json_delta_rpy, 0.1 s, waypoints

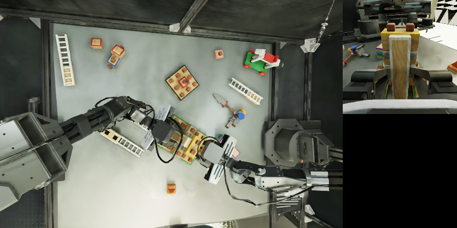R 4 -57 85, 20 41 -89, -88 47 2, 31. L 43 15 83, -48 -84 -26, -87 49 0, 31. Camera 144 198 711, -3 -24 -97, 1 -97 24

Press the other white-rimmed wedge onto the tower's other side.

{"right": {"position": {"x": 10.2, "y": 5.5, "z": 1.6}, "rotation": {"roll": 0.7, "pitch": 0.3, "yaw": -0.6}, "grip": 0.00}, "left": {"position": {"x": 2.6, "y": -0.5, "z": 0.1}, "rotation": {"roll": 0.0, "pitch": 0.0, "yaw": -0.1}, "grip": 0.00}}
